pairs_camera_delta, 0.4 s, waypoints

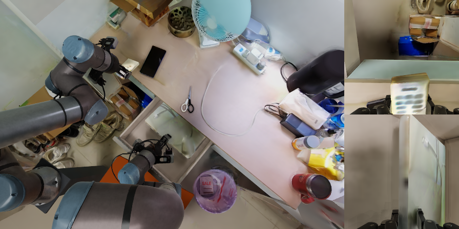R -24 120 944, 45 -34 83, 47 -69 -55, 28. L -211 -198 853, 22 -3 98, -76 -63 15, 48. Camera 874, 0 -23 -97

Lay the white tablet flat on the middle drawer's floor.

R: position x=-1 y=+7 z=+10 rotation rx=-1.3 ry=-0.8 rz=+0.2 grip=-28 | L: grip=-40
